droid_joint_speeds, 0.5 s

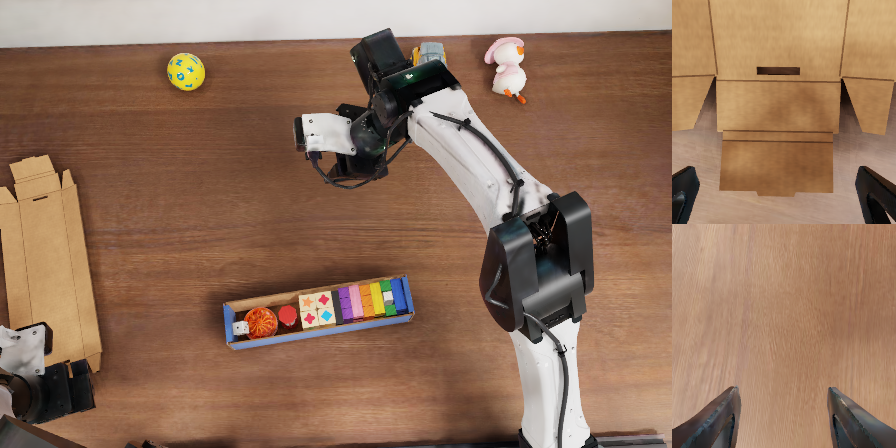R joints 24 131 117 -60 -29 -71, 436 24 122, 3 55 -83, 99 12 11, 50. L joints 59 79 36 -42 3 44, 117 426 36, 10 4 -99, 27 -96 -2, 91. Camera 33 30 896, 37 -1 -93, -3 -100 0

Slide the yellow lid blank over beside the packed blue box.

[-0.07, 0.05, 0.08, -0.05, -0.04, -0.08, 0.49, 0.00, 0.05, -0.04, 0.09, 0.00, 0.00, 0.08]
